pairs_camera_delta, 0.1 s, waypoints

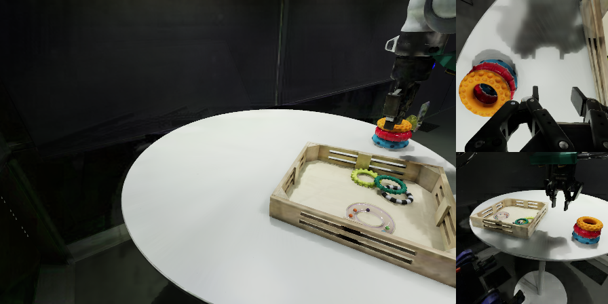R 443 -78 586, 6 87 49, -79 35 -51, 48. Camera 350, -5 -87 -48

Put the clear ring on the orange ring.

position x=-45 y=+43 z=-56 rotation rx=+0.4 ry=+0.0 rz=+0.1 grip=-1
